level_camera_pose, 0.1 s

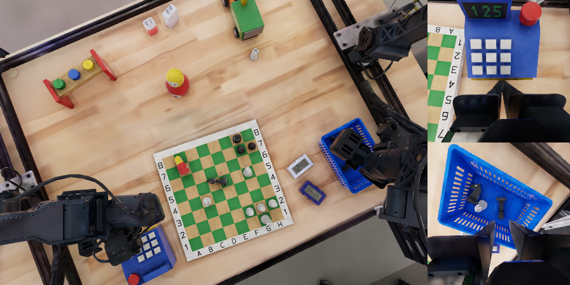R 334 642 17, 0 100 0, 80 0 -60, 24. L -188 669 -135, 18 91 -38, -90 0 -44, 0. Camera 704, 0 99 11, 100 0 0
R583661254500600500580500440024 L453667216518591462410500456000

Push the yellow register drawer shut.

L453667216518590461410500456000
